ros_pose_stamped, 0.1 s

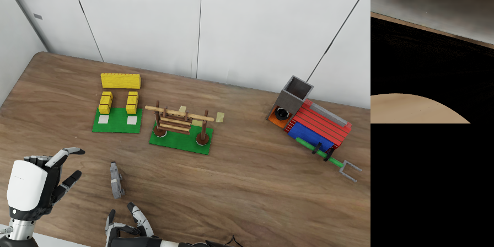R 266 147 47, 86 52 -3, -51 83 -24, 35, tips -9 127 179, -7 184 173, -12 129 110, -34 125 105, -51 127 109. L 327 247 165, 64 -48 -60, 64 -11 76, 47, tips 55 122 171, 51 190 164, 41 132 105, 62 129 97, 78 128 96. Camera 169 -42 764, 46 10 -88, 22 -98 0
right_pose: {position: {x: 0.2658, y: 0.1468, z: 0.0471}, orientation: {x: -0.276, y: 0.661, z: 0.104, w: 0.690}}
right_gripper: {position: 0.0353}
right_thumb: {thumb_x: -0.0093, thumb_y: 0.1273, thumb_z: 0.1790}
right_index: {index_x: -0.0067, index_y: 0.1835, index_z: 0.1733}
right_middle: {middle_x: -0.0123, middle_y: 0.1292, middle_z: 0.1104}
right_ring: {ring_x: -0.0340, ring_y: 0.1249, ring_z: 0.1048}
right_little: {little_x: -0.0507, little_y: 0.1269, little_z: 0.1089}
left_pose: {position: {x: 0.3268, y: 0.2474, z: 0.1652}, orientation: {x: 0.732, y: 0.514, z: 0.138, w: 0.425}}
left_gripper: {position: 0.0468}
left_thumb: {thumb_x: 0.0552, thumb_y: 0.1219, thumb_z: 0.1712}
left_index: {index_x: 0.0511, index_y: 0.1902, index_z: 0.1642}
left_middle: {middle_x: 0.0407, middle_y: 0.1316, middle_z: 0.1053}
left_ring: {ring_x: 0.0623, ring_y: 0.1286, ring_z: 0.0974}
left_little: {little_x: 0.0779, little_y: 0.1280, little_z: 0.0960}

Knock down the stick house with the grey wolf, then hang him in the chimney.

right_pose: {position: {x: 0.2666, y: 0.1546, z: 0.0461}, orientation: {x: -0.265, y: 0.662, z: 0.104, w: 0.693}}
right_gripper: {position: 0.0419}
right_thumb: {thumb_x: -0.0093, thumb_y: 0.1275, thumb_z: 0.1790}
right_index: {index_x: -0.0067, index_y: 0.1833, index_z: 0.1732}
left_pose: {position: {x: 0.3268, y: 0.2473, z: 0.1652}, orientation: {x: 0.732, y: 0.514, z: 0.138, w: 0.425}}
left_gripper: {position: 0.0490}
left_thumb: {thumb_x: 0.0551, thumb_y: 0.1224, thumb_z: 0.1712}
left_index: {index_x: 0.0510, index_y: 0.1899, index_z: 0.1642}
left_middle: {middle_x: 0.0407, middle_y: 0.1316, middle_z: 0.1052}
left_ring: {ring_x: 0.0623, ring_y: 0.1286, ring_z: 0.0973}
left_little: {little_x: 0.0779, little_y: 0.1280, little_z: 0.0958}
